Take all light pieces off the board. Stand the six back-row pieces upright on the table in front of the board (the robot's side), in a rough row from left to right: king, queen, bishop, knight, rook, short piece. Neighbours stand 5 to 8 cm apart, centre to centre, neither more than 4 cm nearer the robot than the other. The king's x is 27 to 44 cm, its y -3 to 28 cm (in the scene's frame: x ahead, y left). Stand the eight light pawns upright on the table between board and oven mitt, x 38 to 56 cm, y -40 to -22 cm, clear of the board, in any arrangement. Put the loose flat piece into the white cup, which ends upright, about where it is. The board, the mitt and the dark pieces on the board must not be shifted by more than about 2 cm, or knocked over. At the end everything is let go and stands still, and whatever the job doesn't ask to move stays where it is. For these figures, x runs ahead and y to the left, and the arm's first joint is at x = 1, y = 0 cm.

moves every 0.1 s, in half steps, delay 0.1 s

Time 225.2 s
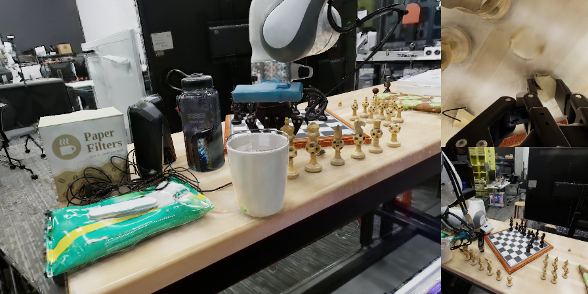C519 R527566413501600500409501541027e601432351

R494402495
R489374476
R485358456
R476360425500496507490
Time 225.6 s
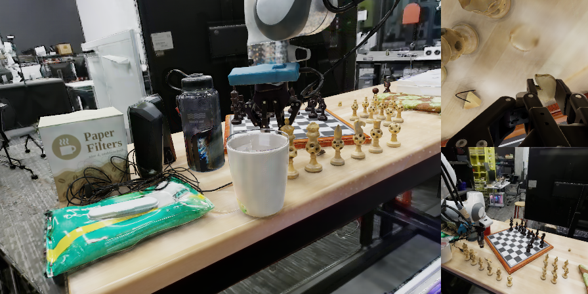C519 R527553412503600500410503543027e605431344

R470368403500494507490
R470396393500494507490
R471418394499496506490
R472438399
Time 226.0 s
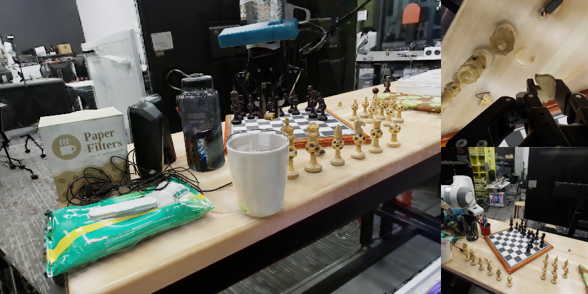C519 R523538401503600501409502540027e610431333

R470450403499500506490
R468456404498502507490
R467458402498502507490
R467458400498500507490
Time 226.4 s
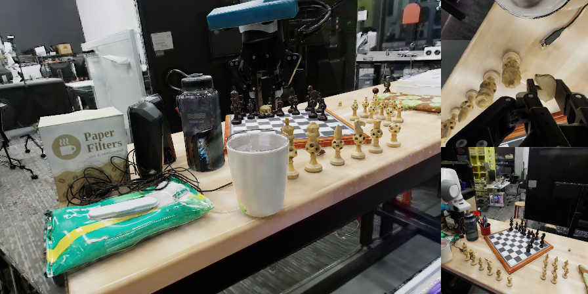C519 R519532388503600501409502540027e615432325

R466458398498500507490
R468460404498500507490
R471468412498500507490
R474476422496500505490
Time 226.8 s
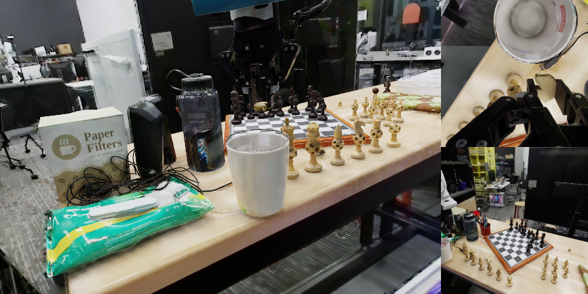C519 R515527373503600502408502540027e618433321

R477484432495500506490
R478488441495500506490
R482498456495500506490
R486504465495500506490
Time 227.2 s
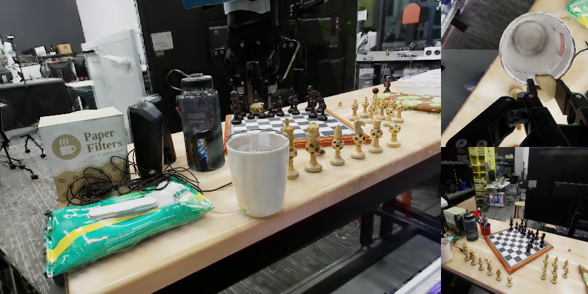C519 R513526366503600502408502540027e619433319

R488508474495500506490
R488512477495500506490
R489516478495500506490
R487520480495500506490
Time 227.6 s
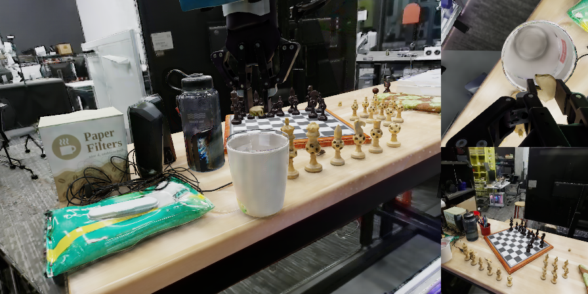C519 R513528364504600502409502540027e619433319

R486520481496500508490
R482516483496500508490
R482510486497500510490
R480506487497500510490
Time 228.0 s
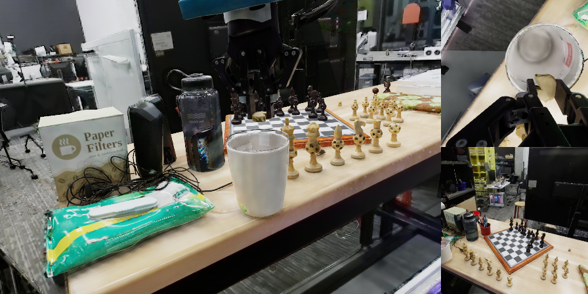C519 R514530363505600502409504540027e619433319

R482504489497500512490
R482504489497500512490
R482504489497500510490
R487502490499500508490
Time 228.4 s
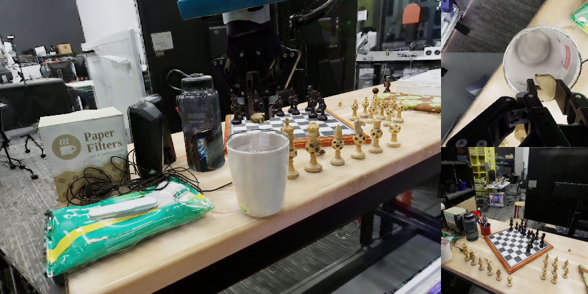C519 R513530363503600501409502541027e619433319

R492500493
R496500498
hold
R502498503
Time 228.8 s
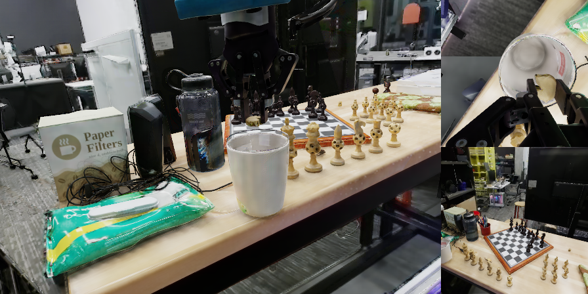C519 R511530361500600501409500541027e619433319

R503496500
R503498500
hold
hold
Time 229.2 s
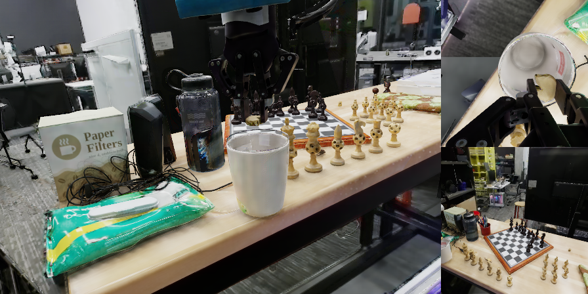C519 R511530362500600500409500541027e619433319

hold
hold
hold
hold
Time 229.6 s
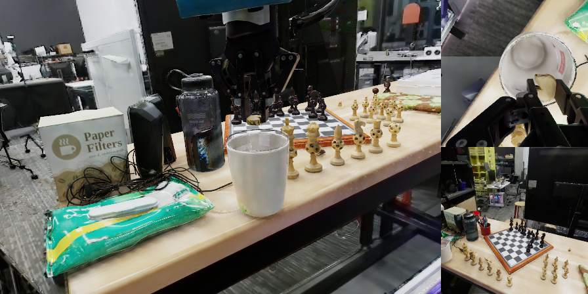C519 R511530362500600501409500541027e620433319

R502522493
R502542486
R502540486
R500548490
R496548495
